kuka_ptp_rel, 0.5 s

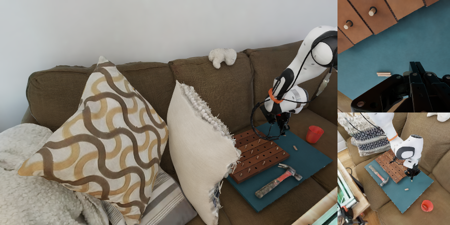R joints 1 66 -22 -102 10 155 100, 496 -257 106, -22 -23 -95, 87 -49 -8, 4. Camera 1 733 880, 70 -37 -60, -43 -90 5

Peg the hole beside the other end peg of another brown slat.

PTP_REL {A1 -22.33, A2 -6.99, A3 18.45, A4 -4.21, A5 4.36, A6 -1.43, A7 -22.72}
GRIP(0.5)
